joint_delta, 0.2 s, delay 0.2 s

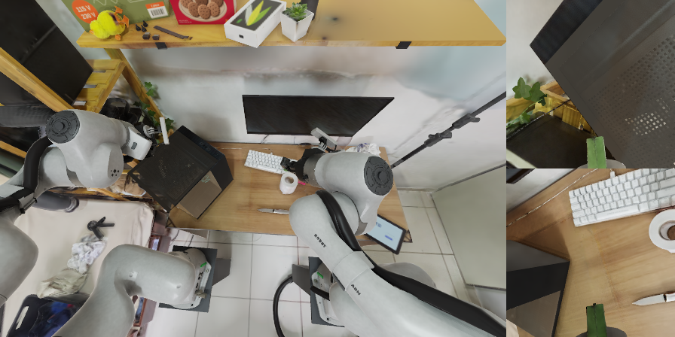R joints 19 -47 15 -164 32 149 28, 353 -74 381, 42 36 -83, -17 -87 -47, 0. L joints -10 -43 28 -156 25 144 71, 431 434 390, 48 7 -88, -82 -32 -47, 0. Camera 66 3 971, 43 7 -90, 8 -100 -4

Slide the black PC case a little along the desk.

R561586523506581607515499 L472533550511536532615501
